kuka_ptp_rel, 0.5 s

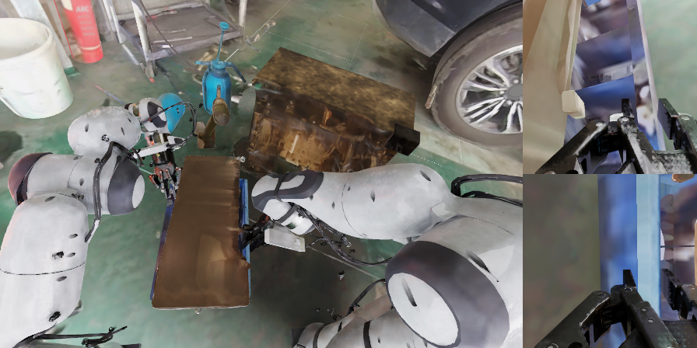R joints 28 -3 -7 -157 52 138 -28, 298 -91 99, -25 49 -84, 3 87 50, 31. L joints -10 55 7 -70 -23 71 12, 503 171 96, -80 -23 -56, 2 91 -41, 31. Camera 3 0 920, 58 -16 -80, -9 -99 14

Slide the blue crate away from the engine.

R: PTP_REL {A1 -0.16, A2 -0.03, A3 0.17, A4 -0.08, A5 0.38, A6 0.00, A7 -0.41}
R: GRIP(0.0)
L: PTP_REL {A1 -0.15, A2 0.08, A3 0.02, A4 0.11, A5 0.15, A6 -0.07, A7 0.20}
L: GRIP(0.6)
